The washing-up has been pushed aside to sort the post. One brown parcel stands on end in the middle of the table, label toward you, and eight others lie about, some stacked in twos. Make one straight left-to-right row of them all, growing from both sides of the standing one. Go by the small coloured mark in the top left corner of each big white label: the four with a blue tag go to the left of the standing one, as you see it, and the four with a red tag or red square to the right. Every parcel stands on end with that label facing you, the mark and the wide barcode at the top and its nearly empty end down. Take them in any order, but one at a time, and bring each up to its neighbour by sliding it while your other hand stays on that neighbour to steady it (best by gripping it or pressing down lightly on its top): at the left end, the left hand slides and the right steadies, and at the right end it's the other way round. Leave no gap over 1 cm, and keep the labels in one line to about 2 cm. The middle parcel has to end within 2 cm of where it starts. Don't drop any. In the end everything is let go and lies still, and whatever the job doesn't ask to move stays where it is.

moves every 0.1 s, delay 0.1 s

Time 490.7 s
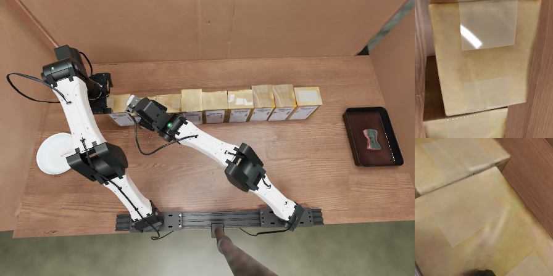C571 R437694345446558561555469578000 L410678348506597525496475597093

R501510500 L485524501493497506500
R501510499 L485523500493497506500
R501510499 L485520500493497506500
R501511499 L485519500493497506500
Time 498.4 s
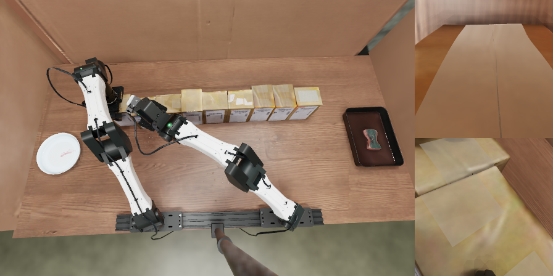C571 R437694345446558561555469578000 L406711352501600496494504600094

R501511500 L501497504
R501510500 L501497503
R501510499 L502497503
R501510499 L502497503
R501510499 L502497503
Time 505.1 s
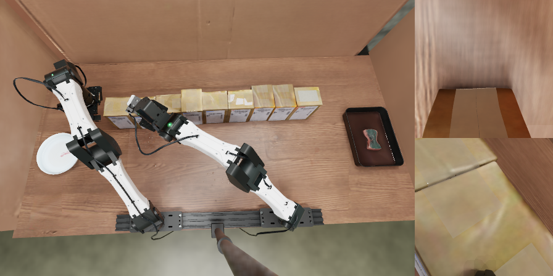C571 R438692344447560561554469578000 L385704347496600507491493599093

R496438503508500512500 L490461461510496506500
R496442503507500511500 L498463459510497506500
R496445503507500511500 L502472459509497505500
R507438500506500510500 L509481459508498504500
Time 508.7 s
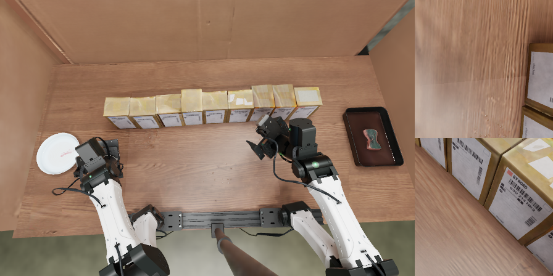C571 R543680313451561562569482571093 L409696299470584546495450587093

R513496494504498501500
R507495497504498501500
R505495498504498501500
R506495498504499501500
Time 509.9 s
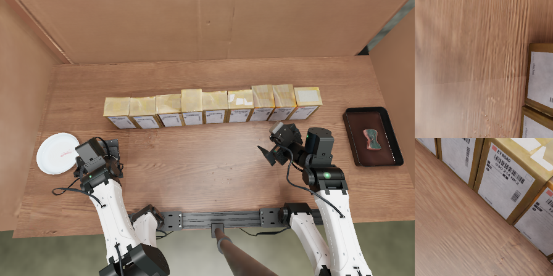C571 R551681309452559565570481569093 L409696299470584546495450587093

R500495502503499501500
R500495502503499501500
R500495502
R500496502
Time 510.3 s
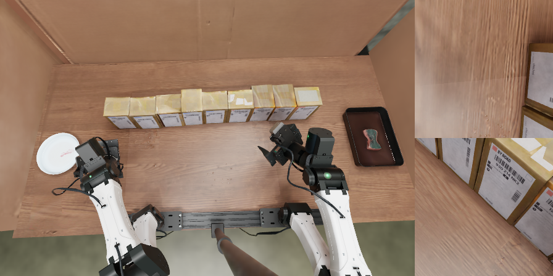C571 R551680309452558565570481569093 L409696299470584546495450587093

R500497502
R500498502
hold
hold
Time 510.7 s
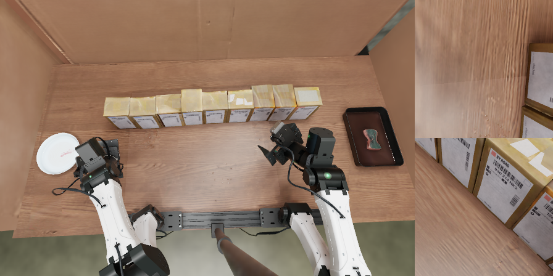C571 R551680310451557566570480569093 L409696299470584546495450587093

hold
hold
hold
hold
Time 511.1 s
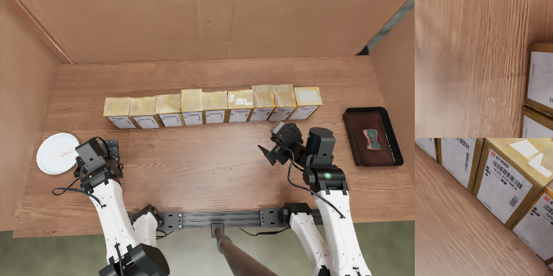C571 R551679310451557566570480569093 L409696299470584546495450587093

hold
hold
hold
hold
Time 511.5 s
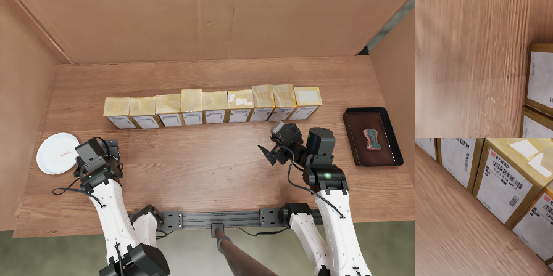C571 R551680310451557566570480569093 L410696299470584546495450587093

hold
hold
hold
hold
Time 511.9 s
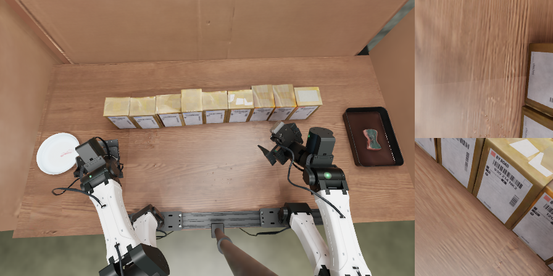C571 R551680310451557566570480569093 L409696299470584546495450587093

done
